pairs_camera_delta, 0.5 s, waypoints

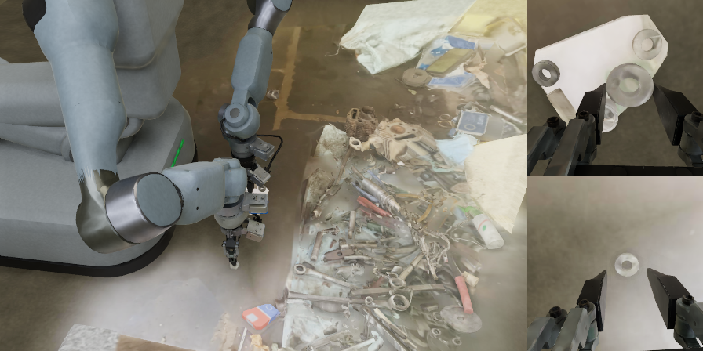R -77 218 1151, 1 71 70, -8 70 -71, 37. L -54 67 1318, 1 72 70, -54 59 -60, 40. Camera 1000, -1 -71 -70

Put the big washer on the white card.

R: position x=-2 y=+19 z=+17 rotation rx=-0.2 ry=-0.1 rz=+0.2 grip=+1 | L: position x=-1 y=+9 z=+10 rotation rx=+0.1 ry=+0.0 rz=+0.0 grip=-12
